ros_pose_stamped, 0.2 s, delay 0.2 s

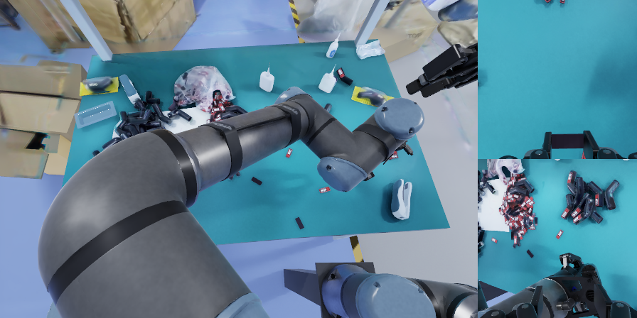R 399 -366 363, 1 45 -89, 18 -88 -44, 53. L 345 -314 86, 9 -9 -99, -89 -46 -4, 33. Camera 82 -2 761, 39 0 -92, -1 -100 0
right_pose: {position: {x: 0.3991, y: -0.3659, z: 0.3628}, orientation: {x: -0.969, y: -0.087, z: -0.027, w: 0.229}}
right_gripper: {position: 0.0529}
left_pose: {position: {x: 0.3447, y: -0.3143, z: 0.0862}, orientation: {x: 0.852, y: -0.519, z: 0.064, w: 0.014}}
left_gripper: {position: 0.0331}

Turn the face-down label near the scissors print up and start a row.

right_pose: {position: {x: 0.3674, y: -0.2873, z: 0.2496}, orientation: {x: -0.854, y: -0.145, z: 0.204, w: 0.456}}
right_gripper: {position: 0.0410}
left_pose: {position: {x: 0.3060, y: -0.2392, z: 0.1603}, orientation: {x: 0.863, y: -0.355, z: 0.336, w: 0.126}}
left_gripper: {position: 0.0003}
